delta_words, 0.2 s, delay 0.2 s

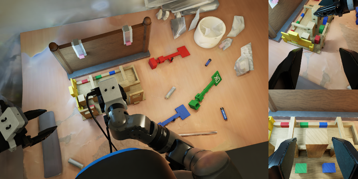R -81 600 223, -29 52 80, 94 0 34, 49. L -230 529 107, 66 53 53, 63 -1 -78, 52. Camera 687, 0 94 34, 100 0 0

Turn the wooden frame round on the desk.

R left 1 down 9 away 4 tipaway 1 open 1 L right 0 tipaway 0 open 1
